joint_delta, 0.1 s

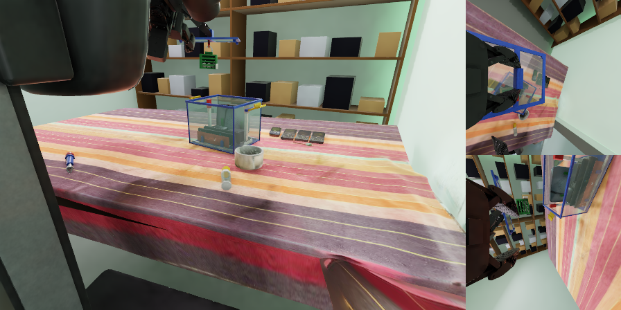R joints 63 -155 -40 -147 78 50 72, 404 38 349, 81 41 -42, -35 91 23, 84. L joints 75 153 89 -70 66 45 -46, 605 -14 399, 17 -68 -72, -97 -24 0, 56. Camera -361 -415 321, 88 28 -38, 31 -95 0

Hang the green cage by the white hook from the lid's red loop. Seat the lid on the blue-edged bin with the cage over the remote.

R500500500500500501500501 L537543489532446408428459
